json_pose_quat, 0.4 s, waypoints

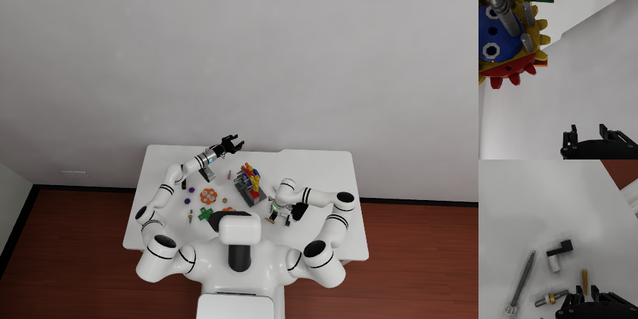R 289 -150 73, 2 4 -100, -83 55 0, 18. L 561 29 307, 63 -76 -12, 77 64 -4, 42. Camera -157 -18 1373, 50 3 -87, 4 -100 -2
{"right": {"position": [0.289, -0.150, 0.073], "rotation": [0.020, -0.473, 0.881, 0.011], "gripper": 0.018}, "left": {"position": [0.561, 0.029, 0.307], "rotation": [0.593, 0.304, 0.685, -0.294], "gripper": 0.042}}

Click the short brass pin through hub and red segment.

{"right": {"position": [0.276, -0.148, 0.057], "rotation": [0.013, -0.495, 0.869, 0.005]}, "left": {"gripper": 0.041}}
